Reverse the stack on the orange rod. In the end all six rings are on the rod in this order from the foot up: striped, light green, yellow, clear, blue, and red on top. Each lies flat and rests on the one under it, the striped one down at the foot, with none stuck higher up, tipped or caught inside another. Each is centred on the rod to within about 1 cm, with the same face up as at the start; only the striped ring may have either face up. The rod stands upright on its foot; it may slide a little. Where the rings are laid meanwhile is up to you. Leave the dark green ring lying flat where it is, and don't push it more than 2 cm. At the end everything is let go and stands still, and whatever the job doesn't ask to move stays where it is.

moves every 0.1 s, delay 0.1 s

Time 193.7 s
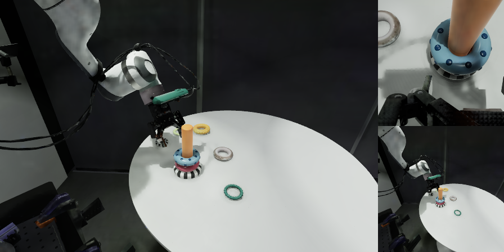C529 R482607403536586465431499428087e411476346

hold
R504510496501499500500
R507519493500498500500
R510523492
R511516494500498499500
R510507496
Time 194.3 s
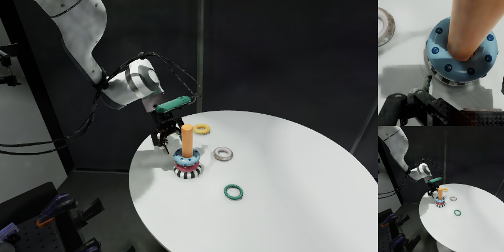C529 R485614400536586466433499426087e413477347

R508505495
R506506495
R506506497
R506505497
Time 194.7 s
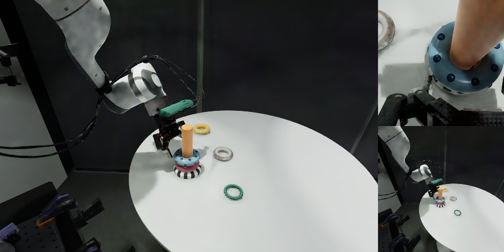C529 R487616398537586466433499426087e415478347

R507503496
R507502496
R505501498
R502501499
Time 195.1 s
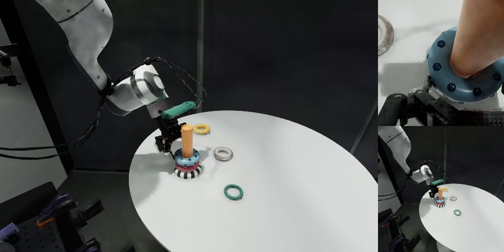C529 R489617396537586466433499426087e416479347

hold
R502500500500499500489
R502500500500499500489
R502501500500500500491
